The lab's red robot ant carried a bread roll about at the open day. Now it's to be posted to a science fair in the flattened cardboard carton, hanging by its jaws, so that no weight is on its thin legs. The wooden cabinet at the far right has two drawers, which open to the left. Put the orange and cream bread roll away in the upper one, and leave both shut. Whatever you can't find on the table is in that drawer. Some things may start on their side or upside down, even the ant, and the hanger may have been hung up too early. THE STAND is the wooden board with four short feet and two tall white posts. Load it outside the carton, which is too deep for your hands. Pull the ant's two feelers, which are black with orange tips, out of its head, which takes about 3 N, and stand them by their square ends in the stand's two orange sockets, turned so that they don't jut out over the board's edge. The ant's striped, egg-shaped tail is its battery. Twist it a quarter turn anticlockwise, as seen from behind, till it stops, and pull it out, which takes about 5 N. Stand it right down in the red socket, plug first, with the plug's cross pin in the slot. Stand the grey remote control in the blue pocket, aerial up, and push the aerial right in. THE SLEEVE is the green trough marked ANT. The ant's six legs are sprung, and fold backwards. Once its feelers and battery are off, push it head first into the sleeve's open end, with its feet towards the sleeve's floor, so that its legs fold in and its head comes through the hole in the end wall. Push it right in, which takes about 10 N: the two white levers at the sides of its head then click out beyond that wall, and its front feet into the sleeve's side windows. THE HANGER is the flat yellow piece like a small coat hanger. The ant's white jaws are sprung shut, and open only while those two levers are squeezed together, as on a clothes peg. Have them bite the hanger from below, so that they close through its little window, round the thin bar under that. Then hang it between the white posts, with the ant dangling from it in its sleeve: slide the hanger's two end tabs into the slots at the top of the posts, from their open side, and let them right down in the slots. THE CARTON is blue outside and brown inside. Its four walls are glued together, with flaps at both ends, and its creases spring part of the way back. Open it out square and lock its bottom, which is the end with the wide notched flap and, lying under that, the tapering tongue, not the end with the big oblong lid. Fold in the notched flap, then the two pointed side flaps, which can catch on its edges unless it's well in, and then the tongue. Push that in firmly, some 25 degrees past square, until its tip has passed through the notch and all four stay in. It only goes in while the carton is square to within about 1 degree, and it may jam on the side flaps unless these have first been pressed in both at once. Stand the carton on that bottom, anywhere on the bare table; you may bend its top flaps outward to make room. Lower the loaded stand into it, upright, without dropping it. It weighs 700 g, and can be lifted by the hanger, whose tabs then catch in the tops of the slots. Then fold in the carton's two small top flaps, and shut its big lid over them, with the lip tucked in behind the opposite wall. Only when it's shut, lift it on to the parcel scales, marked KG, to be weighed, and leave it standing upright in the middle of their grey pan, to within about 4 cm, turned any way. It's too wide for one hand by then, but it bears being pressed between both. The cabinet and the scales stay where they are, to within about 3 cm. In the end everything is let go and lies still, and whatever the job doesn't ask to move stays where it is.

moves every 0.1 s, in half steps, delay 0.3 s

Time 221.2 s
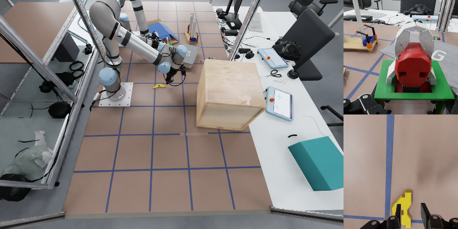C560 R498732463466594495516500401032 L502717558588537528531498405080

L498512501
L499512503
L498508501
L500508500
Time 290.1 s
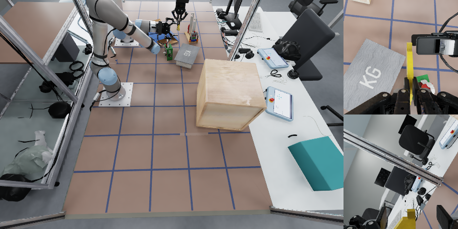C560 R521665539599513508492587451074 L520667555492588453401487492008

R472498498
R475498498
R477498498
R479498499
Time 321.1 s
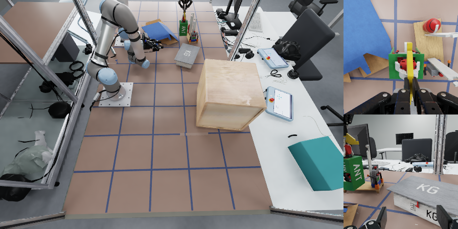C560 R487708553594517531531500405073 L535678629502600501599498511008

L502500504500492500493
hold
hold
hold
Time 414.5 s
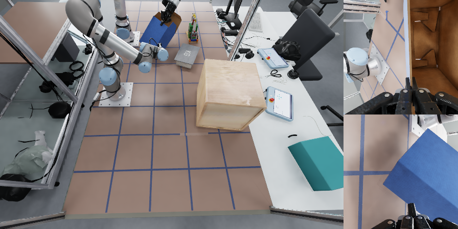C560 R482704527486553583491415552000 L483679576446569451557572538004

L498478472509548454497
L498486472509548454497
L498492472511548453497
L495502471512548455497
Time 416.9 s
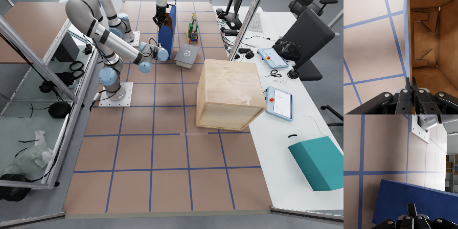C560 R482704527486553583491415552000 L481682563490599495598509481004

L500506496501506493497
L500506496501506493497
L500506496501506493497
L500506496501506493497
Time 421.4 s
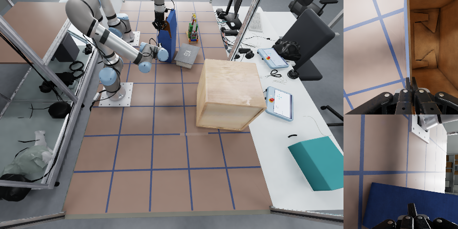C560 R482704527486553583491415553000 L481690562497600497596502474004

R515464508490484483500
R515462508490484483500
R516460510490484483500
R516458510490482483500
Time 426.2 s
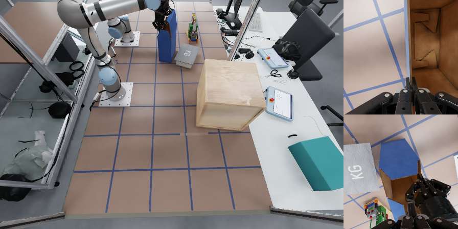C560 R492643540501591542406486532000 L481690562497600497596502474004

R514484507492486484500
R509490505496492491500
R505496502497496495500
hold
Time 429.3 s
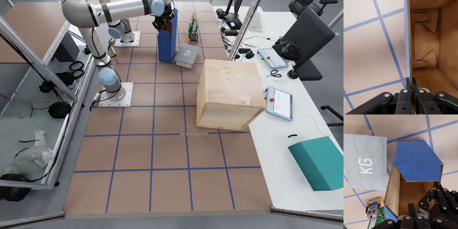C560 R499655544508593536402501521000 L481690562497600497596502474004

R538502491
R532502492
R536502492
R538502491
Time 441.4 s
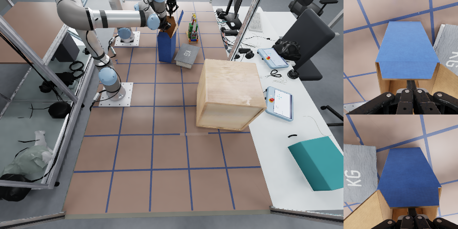C560 R491673541508593537402500522000 L503672592492593463598500480000

R493464481 L503462521
R496458486 L502458514
R498452490 L502454510
R498450492 L502454508
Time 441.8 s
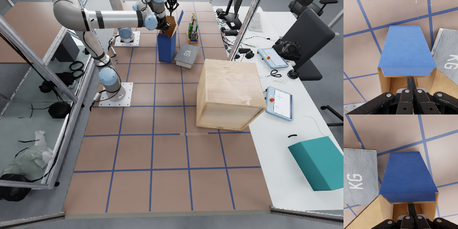C560 R490671537508593537402500522000 L504669597492593463598500480000

R498450492 L502452508
R498450492 L502452508
R499452494 L502454508
R498464496 L501466506
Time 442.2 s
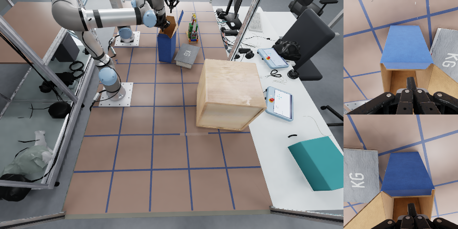C560 R489665535508593537402499522000 L504664598492593463598500480000

R498474496 L500476504
R499484498 L499488503
R499492498 L499494503
R500496500
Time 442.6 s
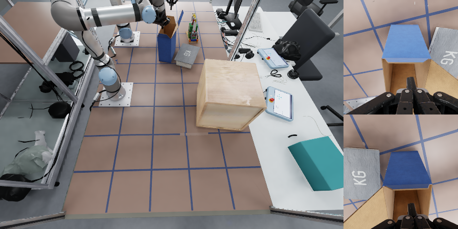C560 R489660535508593537402499522000 L504659599492593463598500480000

hold
hold
hold
L516500510504496500500
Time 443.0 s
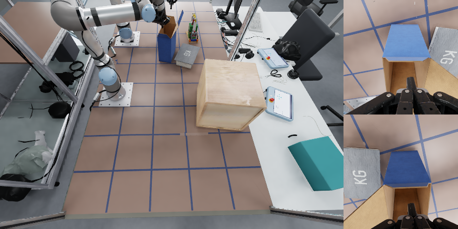C560 R489659534508593537402499522000 L504658599492593463598500480000

L560502538512490501500
L621510578523482502500
L689522621537472503500
L744538657547462502500
L704534629538468500500
L721548642541464498500
L720558640542462496500
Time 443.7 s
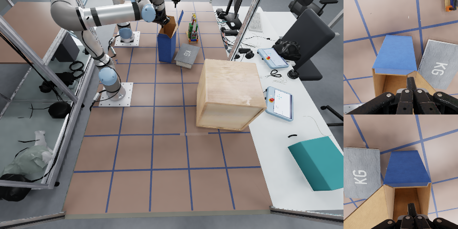C560 R489659534508593537402500522000 L516658607494595471599503487000

L673548609533470495500
L664552604531470496500
L626544580524476495500
L588532556516484497500
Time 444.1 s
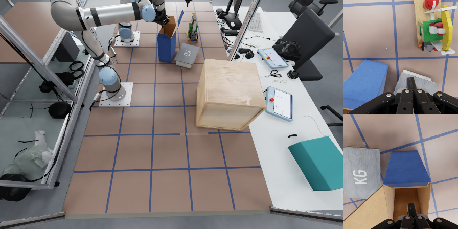C560 R489659534508593537402500522000 L543663625497599487600503502000

L556522534510490498500
L530514517506494499500
L515508508
L508504503
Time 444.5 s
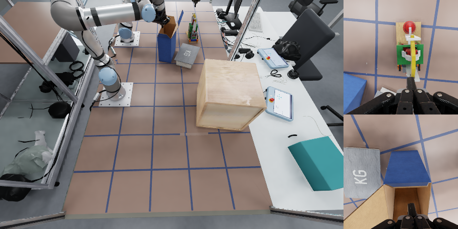C560 R489659535508593537402500522000 L559669635499600498599501513000

L504504500
hold
hold
hold
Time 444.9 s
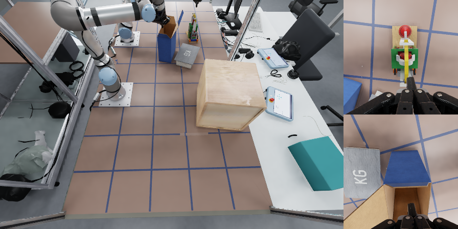C560 R489659535508593537402500522000 L562670637500600500599500515000

hold
hold
L498510501500500500530
L498520501500500500530
L496530502500500500530
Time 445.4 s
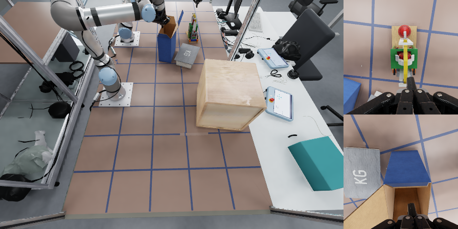C560 R489659535508593537402500522000 L562670637500600501599500515000

L496532502500500500530
L496532502500500500515
L496528502
L496524502
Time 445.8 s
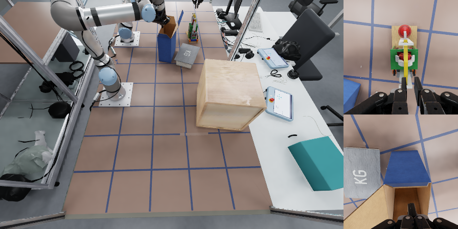C560 R489659535508593537402500522000 L562672637499600500599500515023

L496522502
L497520504
L497518504
L497516504
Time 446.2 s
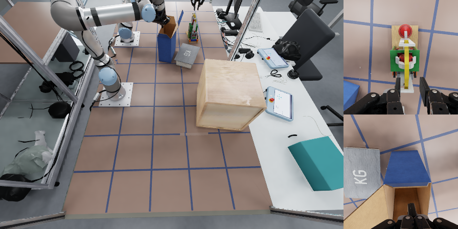C560 R489659535508593537402500522000 L562676637499600500599501515031

L499514503
L498514501
L498512501
L498510501
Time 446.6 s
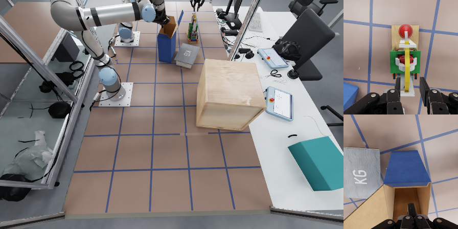C560 R489659535508593537402500522000 L562679637499600500599501515031

L498510501
L498508501
L499506503
L499506503
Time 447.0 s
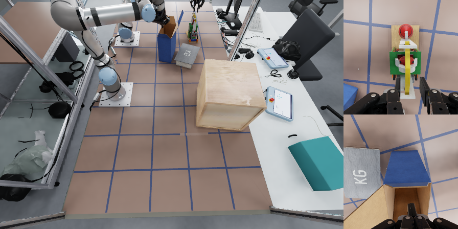C560 R489659535508593537402500522000 L562681637499600500599501515031

L499506503
L497506504
L496506502
L496506502
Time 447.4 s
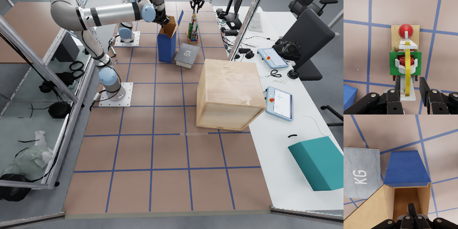C560 R489659535508593537402500522000 L562682637499600500599501515031

L498504501
L499504503
L499504503
L499504503
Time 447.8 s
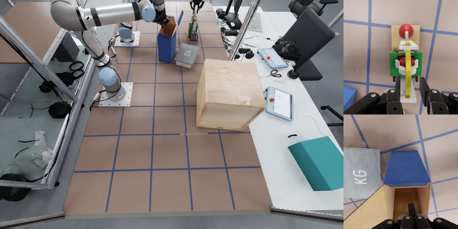C560 R489659535508593537402500522000 L561683637499600500599501515031

L499504503
hold
hold
hold
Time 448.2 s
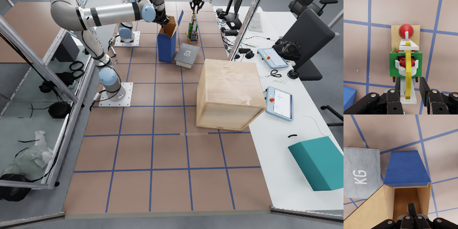C560 R489659535508593537402500522000 L561684637499600500599501515031

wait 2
L498502501
L498504501
L500508500
L500508500
L500510500
L500510500
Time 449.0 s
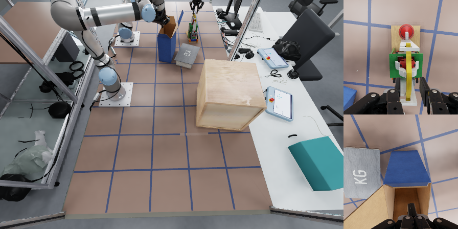C560 R489659535508593537402500522000 L561685637499600500599501515031

L500508500
L500508500
L500508500
L500508500
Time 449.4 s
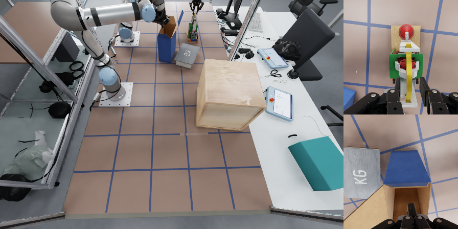C560 R489659535508593537402500522000 L561686638500600500599500515031

L500510500
L500510500
L500510500
L500510500
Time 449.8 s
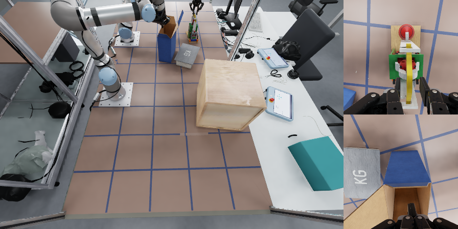C560 R489659535508593537402500522000 L561687638500600501599500515031

L500510500
L500510500
L502508499
L502506499
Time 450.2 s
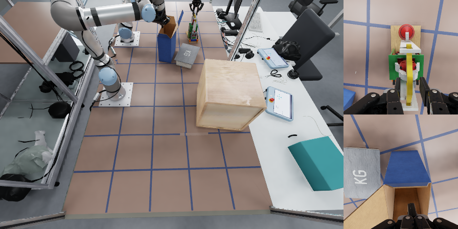C560 R489659535508593537402500522000 L561687638500600501599500515031

L502506499
L499506498500500500470
L499504498500500500470
L499504498500500500470
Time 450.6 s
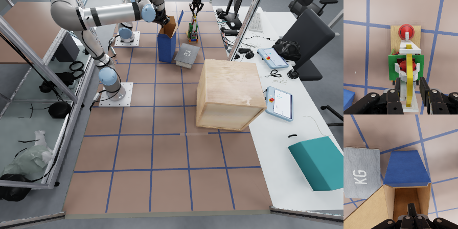C560 R489659535508593537402500522000 L561688638500600501599500515031

hold
L500500500500500500484
L500500500500500500493
L500500500500500500493
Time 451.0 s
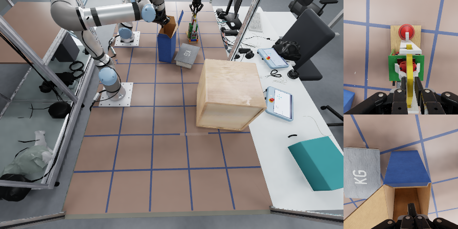C560 R489659535508593537402500522000 L561689638500600501599500515012

L500500500500500500493
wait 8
L500494500
L500488500
L500482500
L500476500
L502472499
L502470499
L502464499
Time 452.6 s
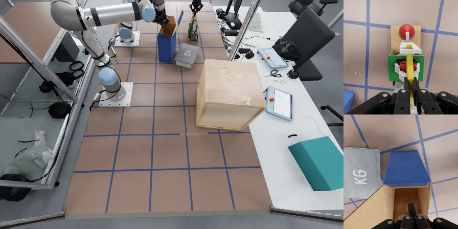C560 R489659535508593537402500522000 L561688638500600501599500515008

L500456500
L500450500
L500446500
L500442500
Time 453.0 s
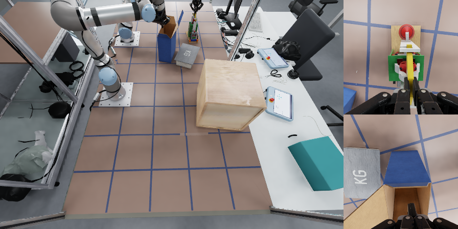C560 R489659535508593537402500522000 L561686637499600500599501515008

L501450502
L501462502
L501472502
L501482502
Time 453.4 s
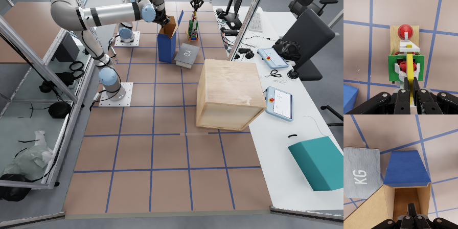C560 R489659535508593537402500522000 L561680637499600500599501515008

L500486500
L500488500
L500490500
L500490500
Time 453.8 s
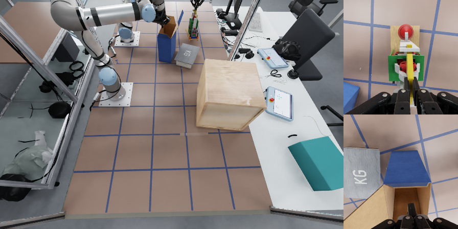C560 R489659535508593537402500522000 L561678637499600500599501515008

L501494502
hold
hold
hold
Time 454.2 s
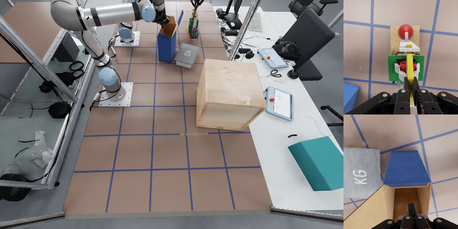C560 R489659535508593537402500522000 L561677637500600501599500515008

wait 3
R499496498502502499500 L493492499
R499494498 L488482499500504500493
R499492498504502498500 L482472500
R497492499 L476464500500506500493
R497492499505500497500 L474460501
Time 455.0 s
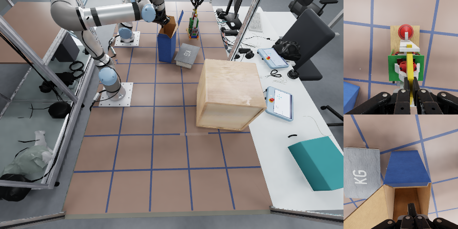C560 R489659534508593537402500522000 L561676638500600501599500515008

R497490499506500499500 L474458501500506500493
R497490499508500498500 L474458501
R497490499506500499500 L476460500
R497492499506500499500 L476460500500506500493
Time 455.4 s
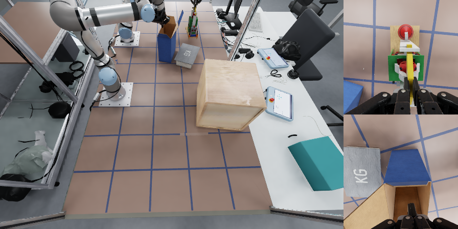C560 R489658534509592538403500523000 L559672638500600501599500513008

R497492499506500499500 L474460501
R497492499506500499500 L474458501
R496490497505500497500 L474458501500506500493
R496490497505500497500 L473458499
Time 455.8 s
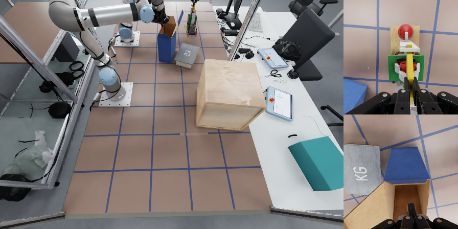C560 R489657534509591541403500523000 L556667638500600501599500511008

R498490496507500497500 L473458499500506500493
R499490498508500498500 L473456499500506500493
R499492498506500499500 L476460500
R497492499506500499500 L474460501498506501493
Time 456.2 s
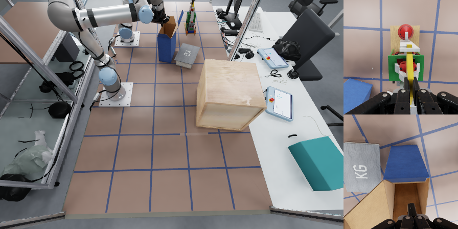C560 R489656534510590543403500523000 L553662638500600501600500509008

R497492499506498499500 L474460501
R497490499506498499500 L474458501500506500493
R497490499506498499500 L474458501
R497490499506500499500 L474458501500506500493
